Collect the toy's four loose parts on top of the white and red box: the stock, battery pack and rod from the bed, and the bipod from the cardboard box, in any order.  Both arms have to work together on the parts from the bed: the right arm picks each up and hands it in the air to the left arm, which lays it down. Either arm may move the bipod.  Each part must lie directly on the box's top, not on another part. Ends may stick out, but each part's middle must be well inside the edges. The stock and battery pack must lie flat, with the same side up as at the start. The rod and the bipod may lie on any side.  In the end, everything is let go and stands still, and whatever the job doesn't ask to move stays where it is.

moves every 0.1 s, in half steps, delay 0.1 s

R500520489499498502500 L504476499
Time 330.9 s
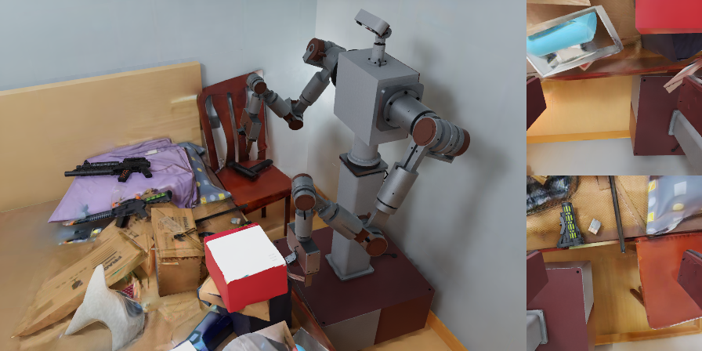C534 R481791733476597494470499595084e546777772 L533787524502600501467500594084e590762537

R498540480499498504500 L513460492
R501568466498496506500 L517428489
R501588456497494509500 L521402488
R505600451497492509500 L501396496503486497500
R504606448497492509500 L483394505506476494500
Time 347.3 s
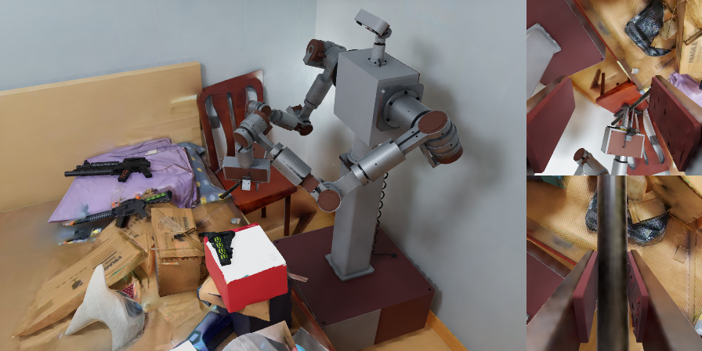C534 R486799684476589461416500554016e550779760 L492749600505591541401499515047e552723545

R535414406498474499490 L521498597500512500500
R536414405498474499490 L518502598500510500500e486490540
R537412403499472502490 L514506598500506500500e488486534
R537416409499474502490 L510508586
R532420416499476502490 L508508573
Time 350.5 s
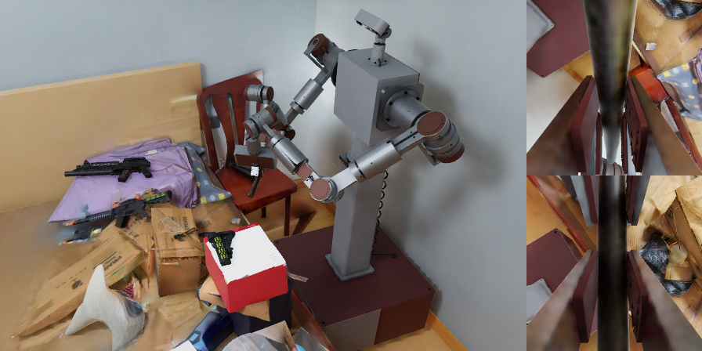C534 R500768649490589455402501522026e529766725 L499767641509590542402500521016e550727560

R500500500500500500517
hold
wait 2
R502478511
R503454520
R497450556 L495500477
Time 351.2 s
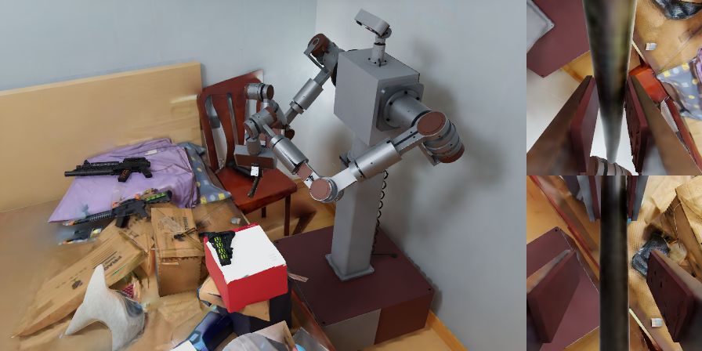C534 R501763651491589455402501522043e527766727 L499767641509590542402500521016e551727558

R494456589 L491500454
R483488608499502502500 L487500423
R476518621500506500500 L485500399
R473560607501524498509 L495498382498496499490
R474590584500538500509e570554620 L505496379
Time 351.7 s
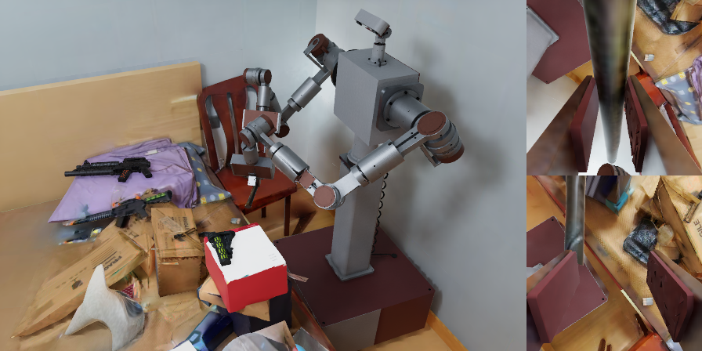C534 R496763678487588455404501529049e528769741 L496767619509591541402500521016e554727546

R477612564500548500500e597556611 L509496378500494500490
R479622548500554500500 L514496376500492500490
R483626541501554498500 L516496378
R486628540501552498500 L514496376498494499490
R482624540502552501500 L513496375498492499490e540506442
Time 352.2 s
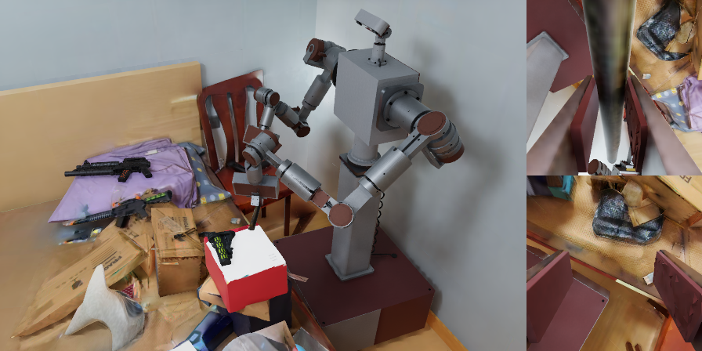C534 R490795691467588466430501571052e555780761 L499765586506591541401499516016e563727525

R486626540501554498500 L514496376500494500490e540506446
R484624539500554500500 L516496378501494498490
R485626541500552500500 L514496376499494497490
R484624539500552500500 L512500381500494500490
R484624539501554498500 L512504383
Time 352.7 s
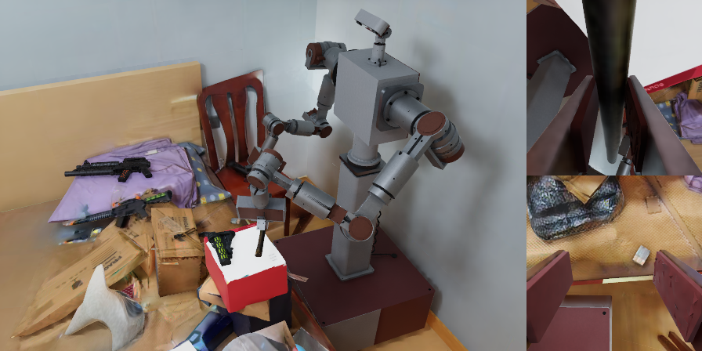C534 R484829702454588487476501597052e579782761 L503764554505591542401500512016e572727511

R484624539501552498500 L506520405498496499490
R481622536502550501500 L502532422e517504489
R478616526502538501500 L500532445e510508497
R476610519501524498500 L498528463
R480582510498512499500 L498514480
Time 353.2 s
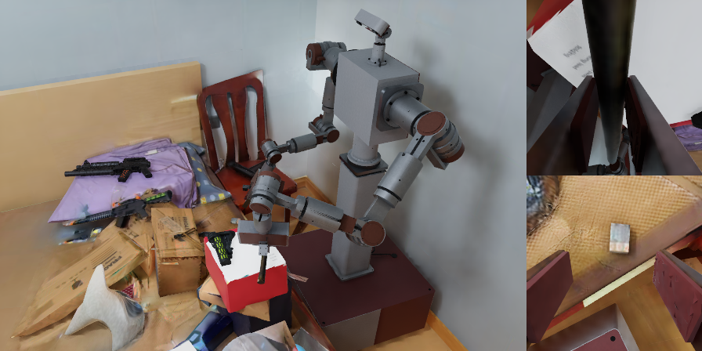C534 R479862711455589507516501599052e583782750 L503770535504591542401500510016e577725505

R484554503 L499502496
R491526501
R498504499
hold
hold
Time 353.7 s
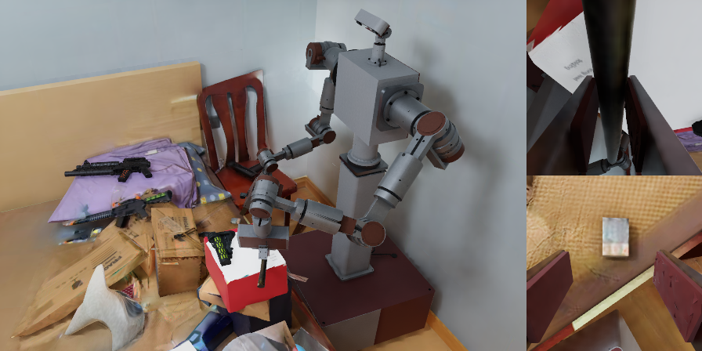C534 R477868711455589507518501598052e579782748 L503771534504591542400500510016e578725505

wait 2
R493522502 L500506500
R486542504503500499500 L500512500
R480556508 L501514498
R478566507502502501500 L501514498
R483552505 L500514500502500501490
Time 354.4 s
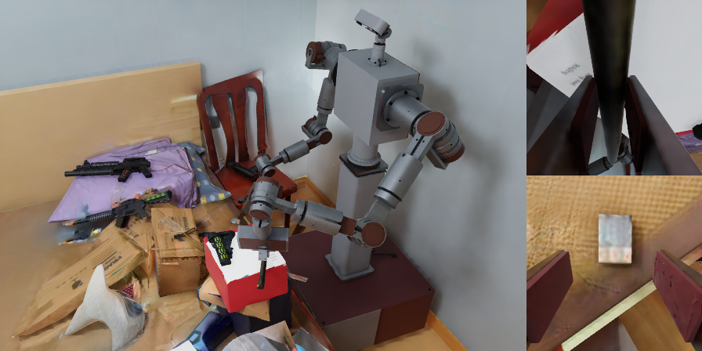C534 R474880713455589509519500598052e574782747 L503773534504591542400500510016e578726505

R489534502 L498514499
R489526502 L500512500
R489522500 L500510500
R494512500500500500460 L500506500500500500516
R498502499500500500460 L500502500500500500516
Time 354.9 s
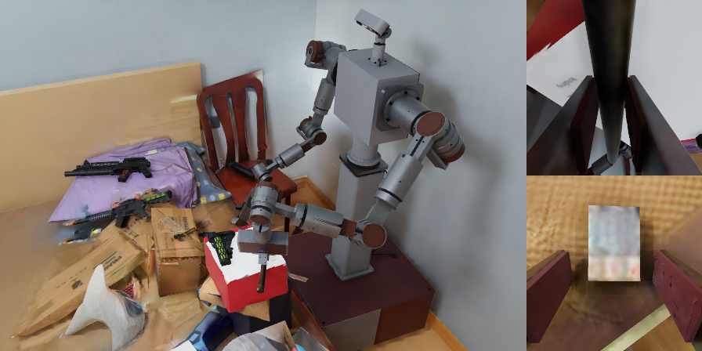C534 R471887713455589509519500598033e568782745 L503776534504590542400500510023e579727505

R500500500500500500467 L500500500500500500508
R500500500500500500471
R500500500500500500471
R500500500500500500471
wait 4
R503476499 L500482500
R507452498 L500464500
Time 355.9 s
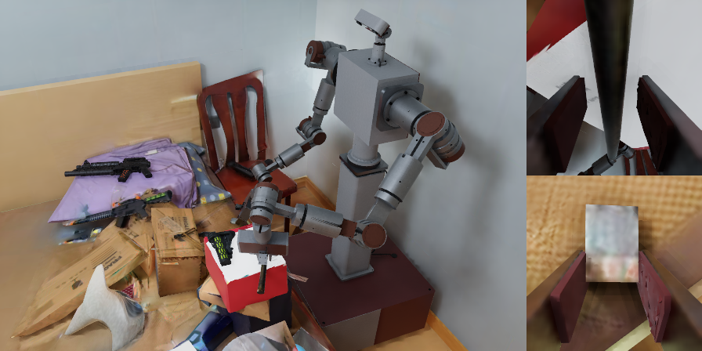C534 R471884713455589509519500598030e569782746 L504776534504590542400500510031e578726505

R512428496500498500490 L499442502
R516412491500496500490 L498424506
R519404477500486500490 L495434538500502500500
R521400465500478500490 L492450569500504500500
R524398451498468499490 L489468592500506500521
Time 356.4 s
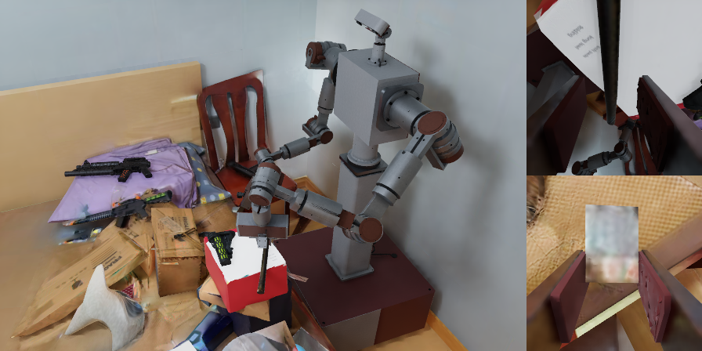C534 R475861708454589504508499600030e577782750 L502759541504591542401500510031e574722508

R528398440498460499490 L487480602499506502521
R528400438500458500490 L488486604501506503506e464522559
R527400435500456500490 L490486605502506501500e462520565
R525398435497456501490 L490488607500506500500
R525396435499456502490 L490488607500506500500
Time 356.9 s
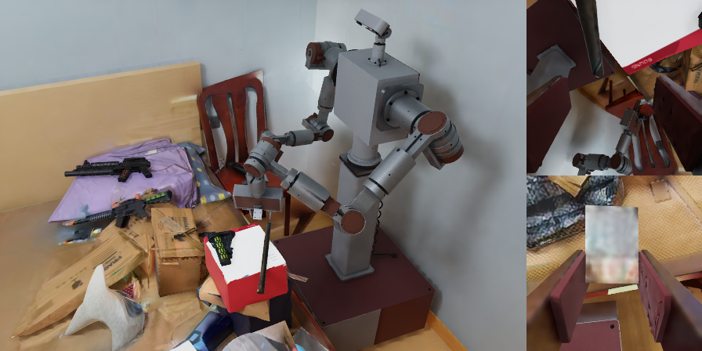C534 R483833691456589485467500595030e575782754 L500755569507590542401500515052e564725521

R525396435500456500490 L490486607500506500500
R525398435500456500490 L488484606500506500500
R525398435500456500490 L490486605
R526396433498456499490 L492488607500506500500e467498575
R524394432498456499490 L494492606500506500500e471498575
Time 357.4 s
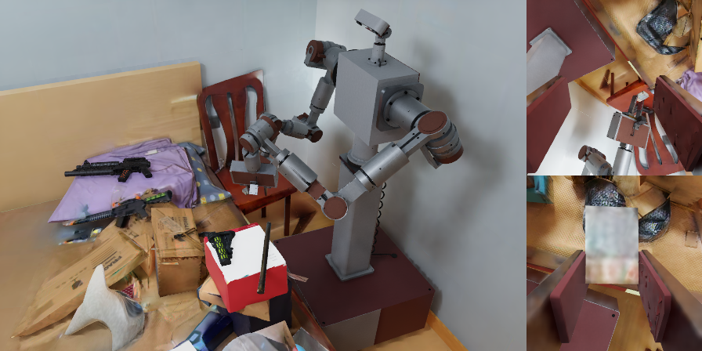C534 R490806674467589468431500572030e560781749 L497752598509590542402500520052e555724538

R525396435499456502490 L496496607
R526396433499456502490 L498500607500504500500
R526396433500456500490 L502502609
R523398436498458499490 L504506595
R521406440497460501490 L506510585e489488532
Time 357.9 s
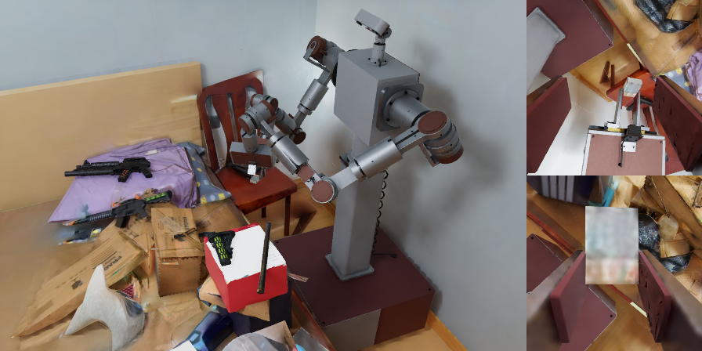C534 R497778656483588457407500537030e540774734 L497752625509591541403500522052e550723555

R517432457499470502490 L504508561e490482511
R510452472500482500490 L503506539
R505476485500492500490 L502502520
R499494496 L501500504
hold
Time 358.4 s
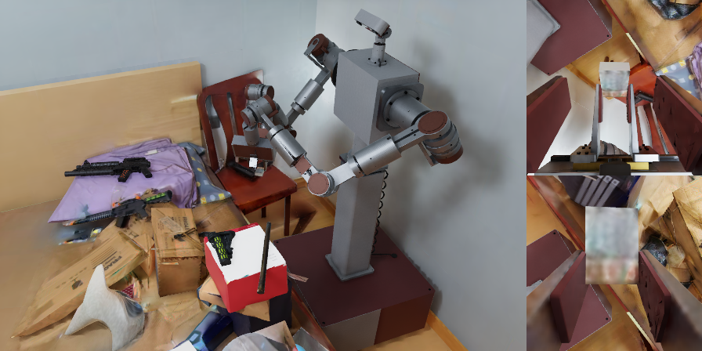C534 R500767649489588454402500522030e530767724 L498753635510591541403500523052e548721560

hold
L502524513
L503548527
L505552527499500502500
L505546523e507514498
L505538517e502506494
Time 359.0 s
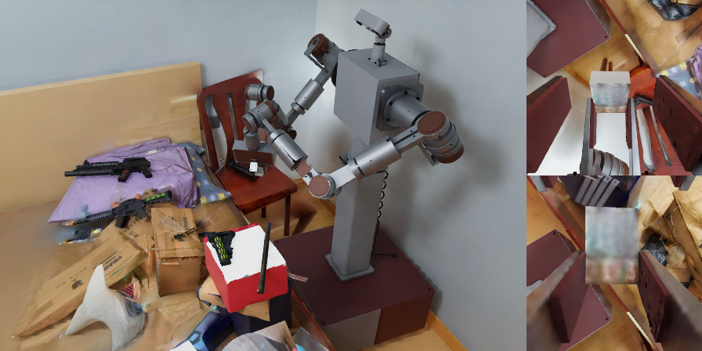C534 R500767649489588454402500522030e530767724 L498763641509591541403499523052e549725561

L504530512
L502516507500500500460
L501504503500500500460
L500500500500500500466
L500500500500500500470
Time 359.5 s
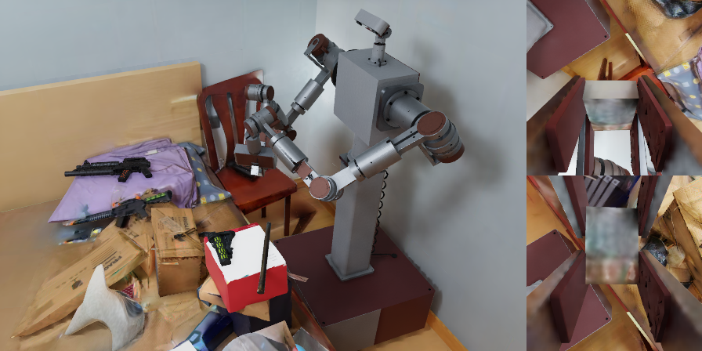C534 R500767649489588454402500522030e530767724 L499767642509591541403499522030e550726561

L500500500500500500470
L500500500500500500470
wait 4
R500500500500500500528
R500500500500500500528
R500500500500500500519
hold
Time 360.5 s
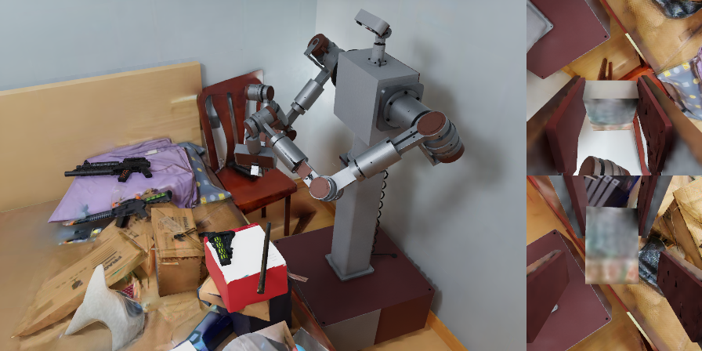C534 R500767649489588454402500522056e530767724 L499767642509591541403499522030e550726561

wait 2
R504488514 L494500475
R506476530 L490500452
R484488526496504501508 L483500417
R460502518492508504508 L479498391
R432530499490512505500 L484498378500496500490
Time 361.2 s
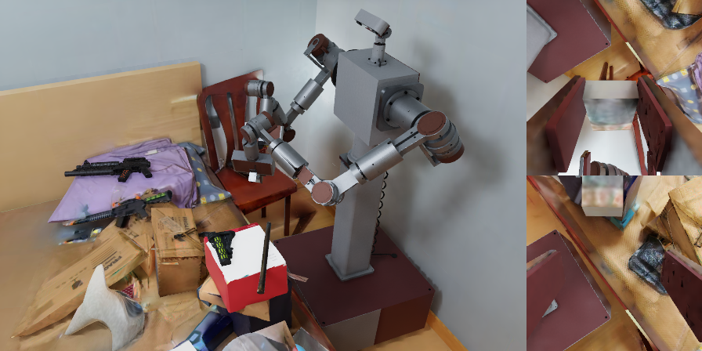C534 R497764654487587451403499524064e530768727 L496768626509591541403500522030e552726551

R410552485487516506500 L488496373
R400560482485518507500 L489496369500494500490
R399564481485518507500 L490494371500492500490
R397564480483518507500 L490496371498494499490
R397564478483518507500 L490496371500494500490e523494447
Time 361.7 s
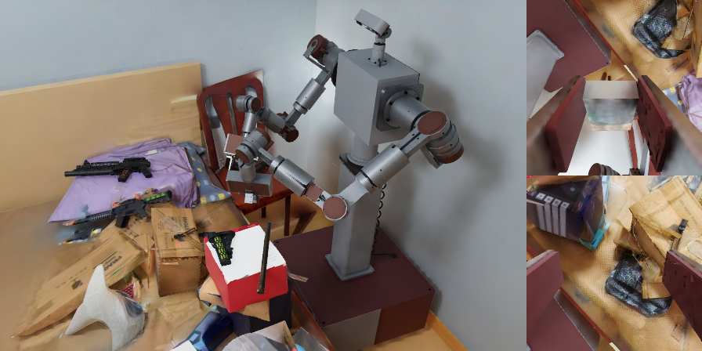C534 R470779648473577442408498539064e534772736 L493766592507591541402499518030e558724531

R397562478485518507500 L490494371500494500490e524494451
R397562480485518507500 L492494372500494500490
R397562480483518507500 L493494370501492498490
R397562478483518507500 L491494370500492500490
R397564478485520507500 L490498373500494500490
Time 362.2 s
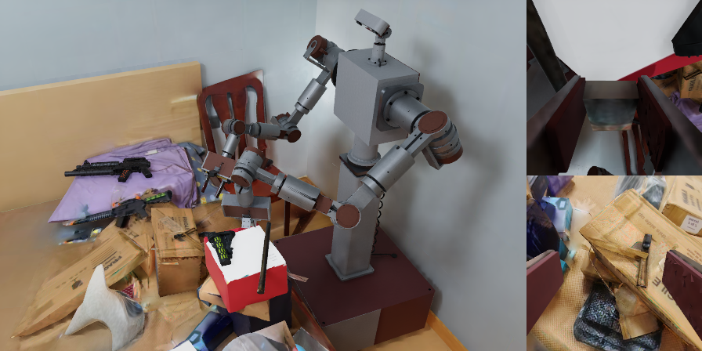C534 R441798643458566438417499555064e536773736 L490765557505591542401499513030e563720518

R399566479485518507500 L491502376500494500490e504472476
R425578484488514504500 L494516398e502482488
R448588490491510501500 L495530420
R472566494495504502500 L495532441
R492550499 L496528458
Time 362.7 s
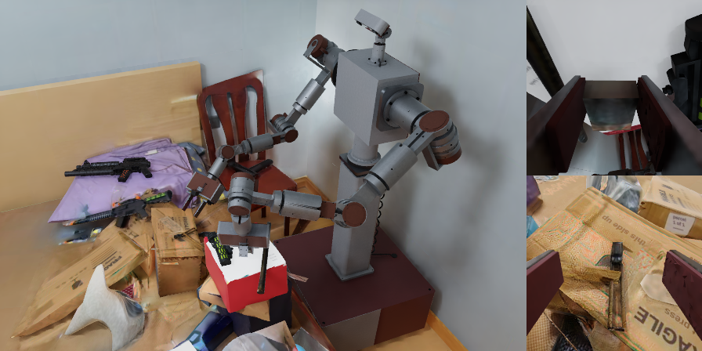C534 R424818640448558437423501564064e533770732 L489770531504591542401500510030e565714513

R498524499 L497516478
R500506500 L499504496
hold
hold
hold
R500520500500500500475 L500504500
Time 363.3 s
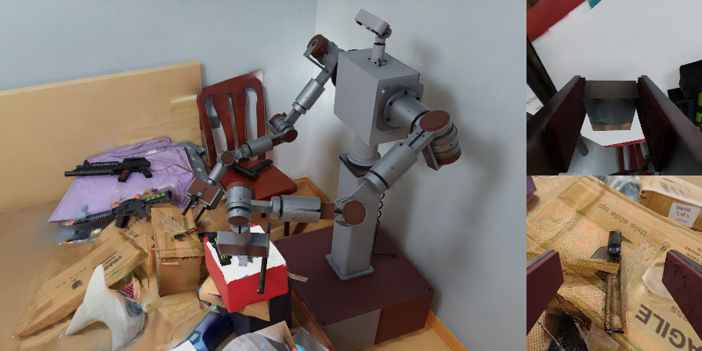C534 R424821640448558437423501564064e532770731 L488773528504591542400500510030e564713513

R498540499501502498475 L500510500
R498552499501502498491 L500512500
R499558497 L502512501
R498546499 L502512501500498500490
R498532499 L500514500
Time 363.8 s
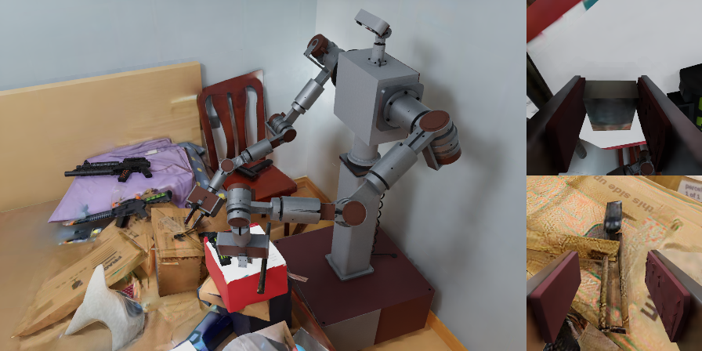C534 R423834640448559438424501565041e530768730 L488775529503591542400499510030e564713513

R500526500 L500512500
R501520498 L502510501
R501512498498500499460 L502506501501500498516
R500502500498500499460 L500502500501500498516
R500500500500500500478 L500500500500500500510
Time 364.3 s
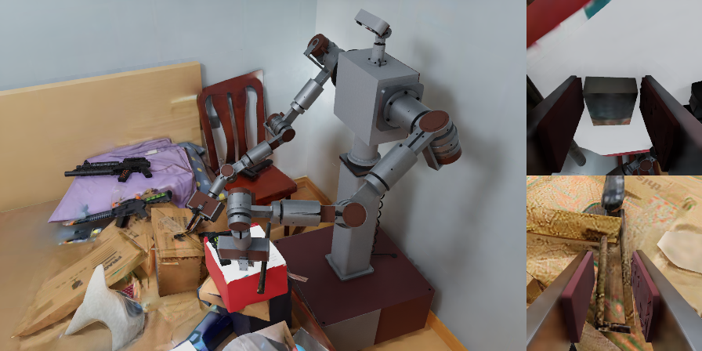C534 R423838639448558437424502564022e529767728 L489778528504590543400500508046e565715513

R500500500500500500478
R500500500500500500478
hold
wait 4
R504476506 L500472500
R511454512 L500444500
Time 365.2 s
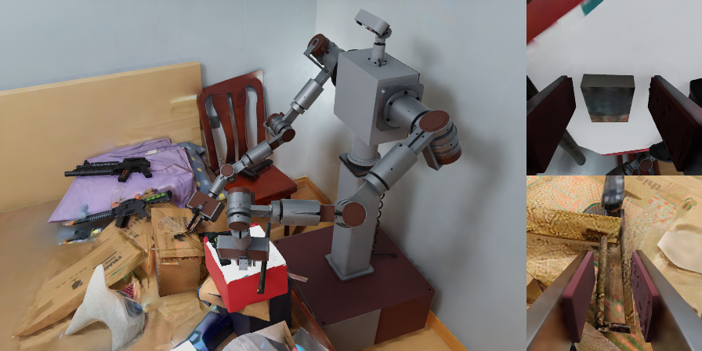C534 R424835638448558437424503565022e530768729 L489776529504591542400500509046e566714512

R520432516 L510420491497492501500
R529412514502496501490 L521404482497486501500
R545406493506490500490 L549418458496470501500
R557410471508486496490 L570438440492454499500e577548445
R564412453510480497490 L560462449494462500538e560544464
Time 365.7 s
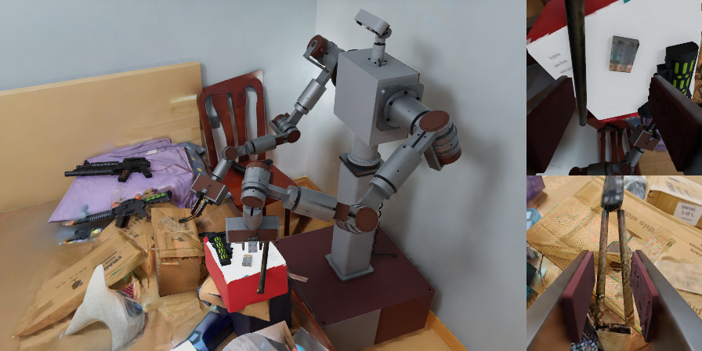C534 R433812639453560436420502560022e535772733 L498753520494592538401500485046e573714504

R568408441510478497490 L542480464496474501538
R568404439510480497490 L523490483498488499519
R568408439510480497490 L506498496
R568408439508480496490
R568408439508480496490
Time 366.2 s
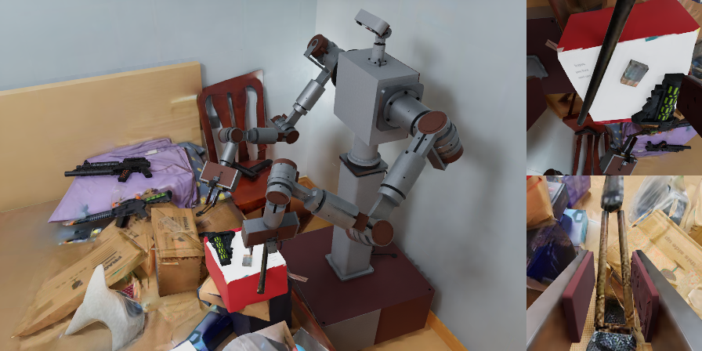C534 R452789623468568434410501543022e532767724 L503750516489593536404499474084e581719499

R569408437510478497490
R570406436509478499490
R568416427507482498490
R572430417508482496490e468444442
R572448405505484498490e476444441
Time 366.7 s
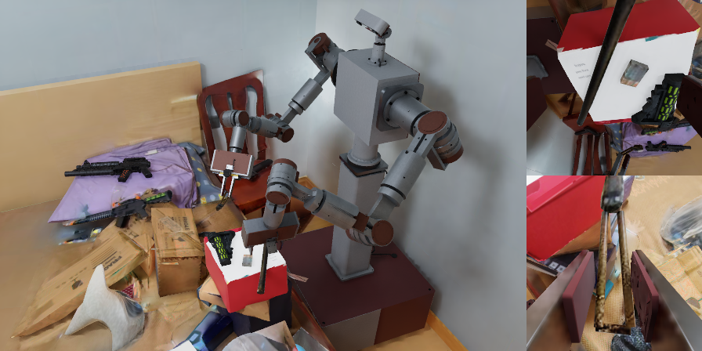C534 R471766604483574435403500526022e526756708 L503750516489593536404499474084e581719499

R568464397504488499490
R569482391504490499490
R568492386503490499490
R553512400503492499490e506452447
R544528412503494499490e507458458
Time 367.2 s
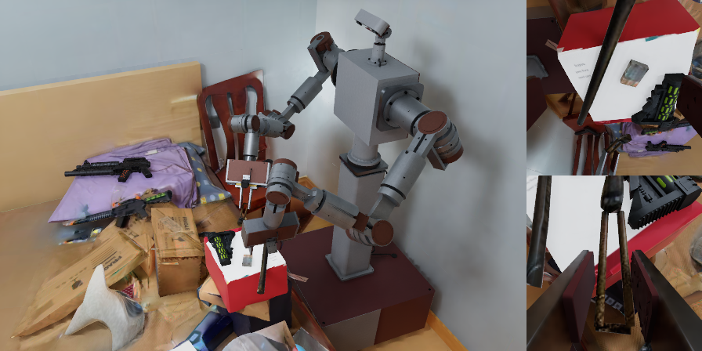C534 R489763575491576436401502516022e526743692 L503750516489593536404499474084e581719499

R522538444
R508538467
R501522485
R499506497
hold
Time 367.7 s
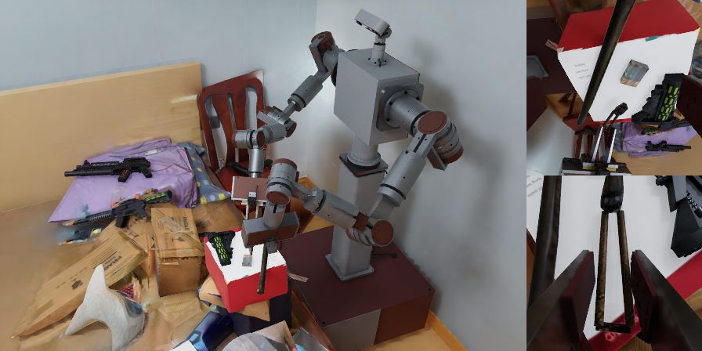C534 R491771567491577437401501515022e527738687 L503750516489593536404499474084e581719499

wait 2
R500510500
R500520500
R500522500
R502522501
R500512500500500500515
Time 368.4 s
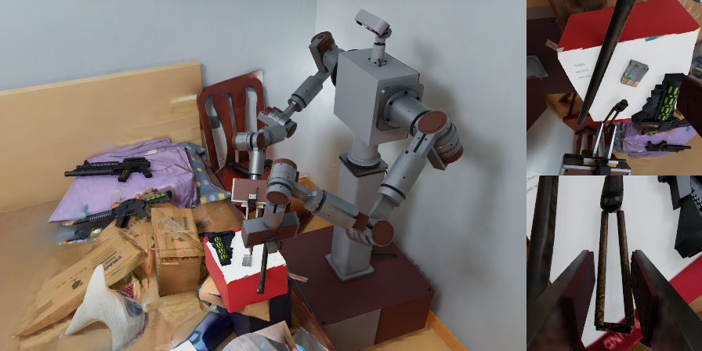C534 R491774567491577436401501515022e528739688 L503750516489593536404499474084e581719499

R500504500500500500515
R500500500500500500509
hold
hold
hold
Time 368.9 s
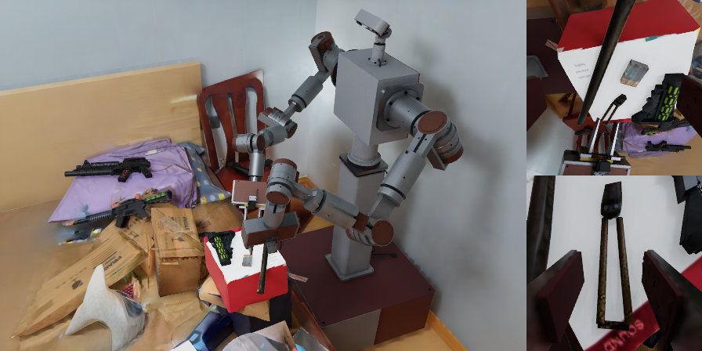C534 R492775567491577436401501516037e528740688 L503750516489593536404499474084e581719499

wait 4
R500482506
R502464513
R503446522
R504432529
R505432540500500500540
R504434548499500502540e470500525
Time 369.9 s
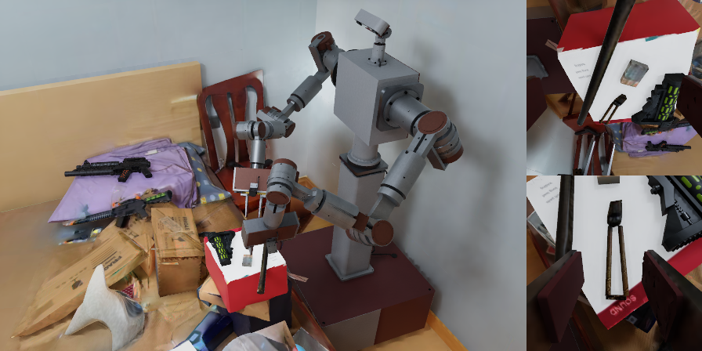C534 R493760574491577437401501515056e525739690 L503750516489593536404499474084e581719499

R504450537499500502528e471498522
R503466527500500500508
R502484513
hold
hold
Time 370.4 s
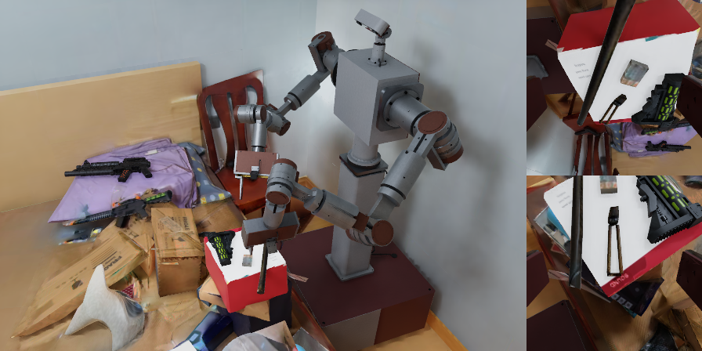C534 R494752580491577436401501515083e521739693 L503750516489593536404499474084e581719499

hold
hold
hold
hold
hold
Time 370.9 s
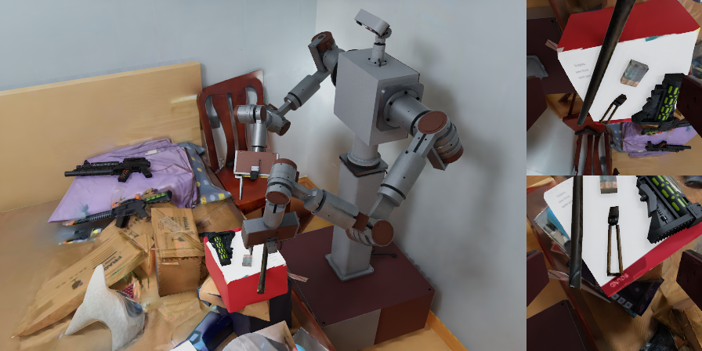C534 R494752580491577436401501515083e521739693 L503750516489593536404499474084e581719499

hold
hold
hold
hold
hold
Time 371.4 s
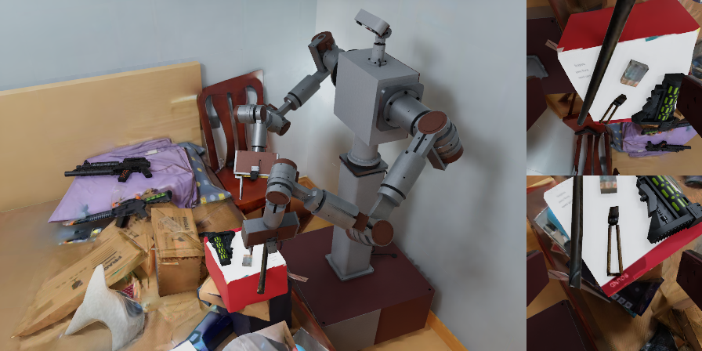C534 R494752580491577436401501515083e521739693 L503750516489593536404499474084e581719499

hold
hold
hold
hold
hold
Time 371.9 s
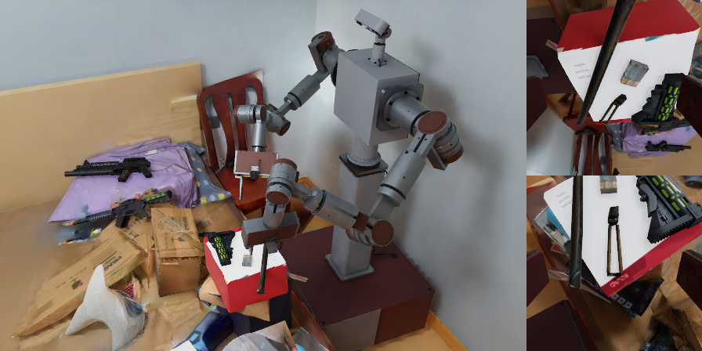C534 R494752580491577436401501515083e521739693 L503750516489593536404499474084e581719499

done
